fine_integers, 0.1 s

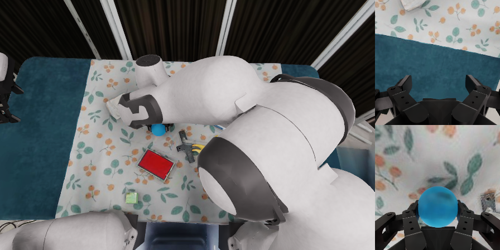R 383 128 37, -26 -2 -97, 6 -100 0, 53. L 333 509 275, 0 0 -100, -97 -24 0, 85. Camera 88 7 851, 36 1 -93, 7 -100 2
38287,12769,3710,31002,983,-4068,5260,33302,50852,27530,24731,-19350,-52,8495

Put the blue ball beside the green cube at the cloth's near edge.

38329,12952,3460,30971,1097,-4170,1276,33310,50862,27532,24732,-19350,-54,8494
